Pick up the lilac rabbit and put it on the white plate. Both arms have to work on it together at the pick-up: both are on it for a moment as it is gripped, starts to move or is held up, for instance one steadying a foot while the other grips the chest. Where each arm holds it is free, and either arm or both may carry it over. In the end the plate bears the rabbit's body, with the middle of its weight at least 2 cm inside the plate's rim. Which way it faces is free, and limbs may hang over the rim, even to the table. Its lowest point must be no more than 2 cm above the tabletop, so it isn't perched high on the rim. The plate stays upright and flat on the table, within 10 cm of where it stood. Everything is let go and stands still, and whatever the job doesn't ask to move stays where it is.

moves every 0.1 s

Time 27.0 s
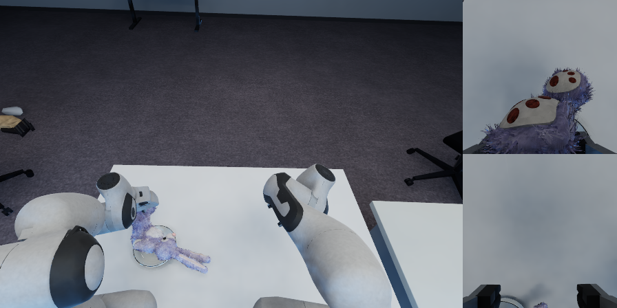C547 R545702359464593503543520412062e545605250 L408724373500599517595495531045e423602276

L500513498
L500516500
L500517502
L500518503
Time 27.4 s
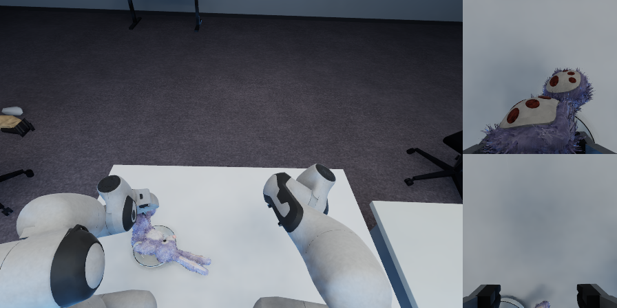C547 R545702359464593504543520412062e545605249 L408726372500599517595495531045e423602277

R499501498 L500516504
R499501498 L500516504
R499501498 L499516504
L499516504
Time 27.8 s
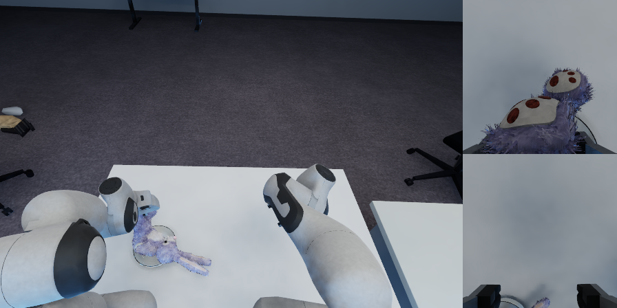C547 R545702359464593504543520412062e545605249 L408729371500599517595495532045e423602280

L499513504
L499511504
L499508504501501500533
L499507504501501500533
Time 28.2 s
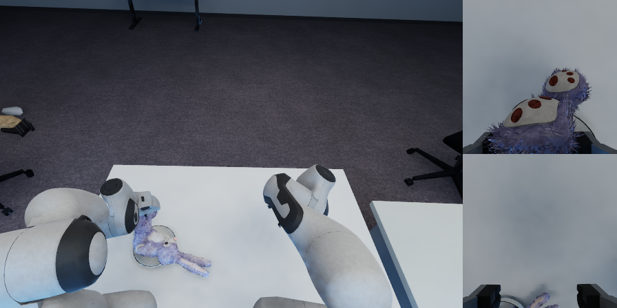C547 R545702358464593504543520412062e545605249 L408731371500599517595495532052e422602282

L498507504501501500525
L498507503
L498507503
L499506502
